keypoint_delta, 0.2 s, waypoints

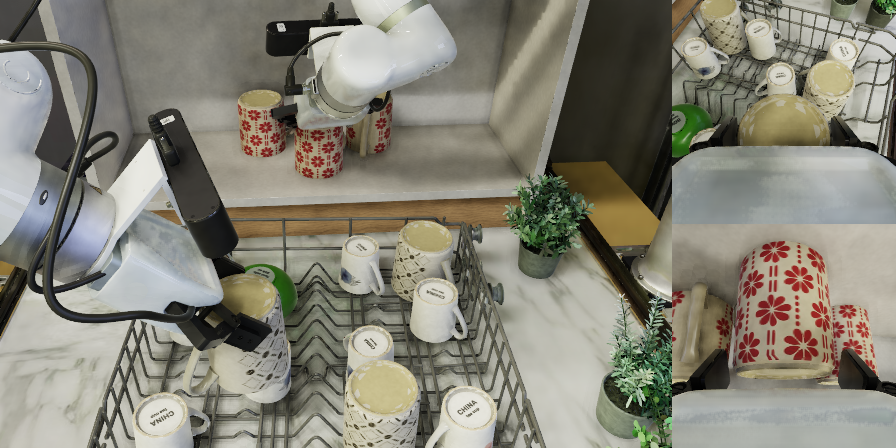R -23 425 856, -20 64 74, -97 -1 -26, 88. L -83 404 408, 65 71 27, 39 0 -92, 80. Camera 601, 1 59 80, 100 -1 0

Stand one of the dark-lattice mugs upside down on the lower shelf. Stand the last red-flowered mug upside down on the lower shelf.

R501501500505500501496500499 L500500500492500518508500482
